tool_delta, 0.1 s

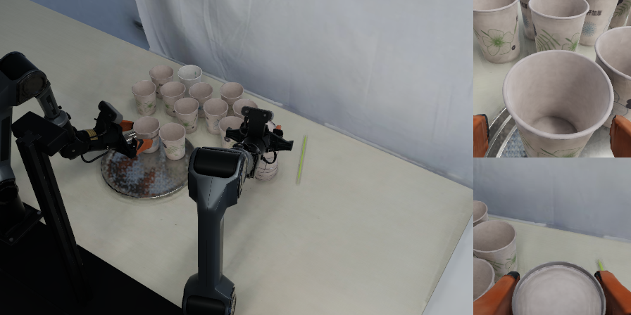R 76 1063 1113, 28 36 89, 96 0 -30, 54. L -264 1151 1180, 71 41 58, 64 -1 -77, 83. Camera 1215, 0 72 69, 100 0 0

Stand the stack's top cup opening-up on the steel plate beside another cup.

R548501481499501501495 L513500475500502501513
